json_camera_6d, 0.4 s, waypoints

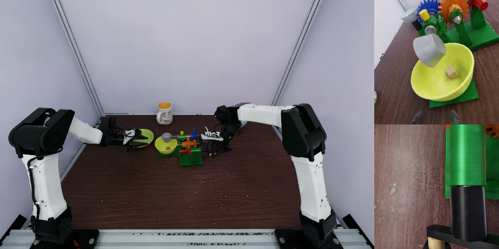R 121 140 760, -44 81 39, -12 -49 86, 13. L -206 82 811, 91 10 41, 9 91 -41, 26. Camera 665, 1 -77 -63
{"right": {"position": [0.121, 0.140, 0.760], "rotation": [-0.888, -0.336, -0.314, -0.122, -0.487, 0.865], "gripper": 0.013}, "left": {"position": [-0.206, 0.082, 0.811], "rotation": [0.409, -0.412, -0.814, 0.090, 0.906, -0.413], "gripper": 0.026}}

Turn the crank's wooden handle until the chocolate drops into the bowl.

{"right": {"position": [0.113, 0.106, 0.780], "rotation": [-0.862, -0.340, -0.376, -0.100, -0.614, 0.783], "gripper": 0.010}, "left": {"position": [-0.206, 0.082, 0.811], "rotation": [0.409, -0.412, -0.814, 0.090, 0.906, -0.413], "gripper": 0.025}}
